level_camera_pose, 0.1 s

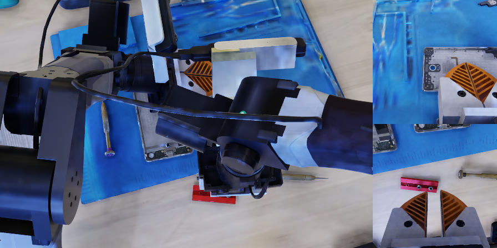R 68 717 159, 0 100 -1, 100 0 8, 18. L 42 754 344, 87 48 14, 16 1 -99, 0. Camera 771, 0 94 33, 100 0 0
R517679290500600499600500508018 L511688336587548514516501401000

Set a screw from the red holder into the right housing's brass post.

R517681289501600499600499507018 L510691335585551514517499401000
